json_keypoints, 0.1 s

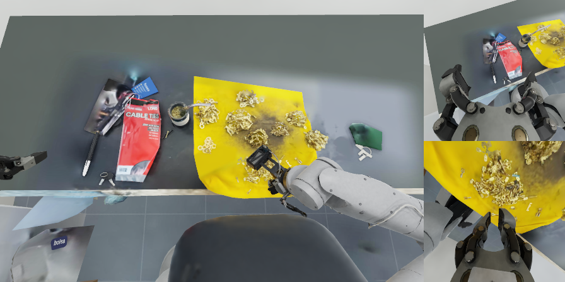R 314 -159 48, 18 17 -97, 69 -73 0, 16. L 358 452 308, 77 -31 -56, -37 -93 2, 121. Camera 185 32 847, 31 0 -95, 0 -100 0
{"right": {"points": [292.6, -180.2, 163.7, 301.7, -146.3, 47.6, 326.6, -172.6, 47.5]}, "left": {"points": [266.0, 489.8, 375.0, 332.3, 386.7, 309.2, 383.9, 517.5, 306.5]}}

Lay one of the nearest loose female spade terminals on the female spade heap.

{"right": {"points": [331.2, -217.6, 165.8, 346.2, -189.3, 49.7, 360.4, -203.5, 49.8]}}
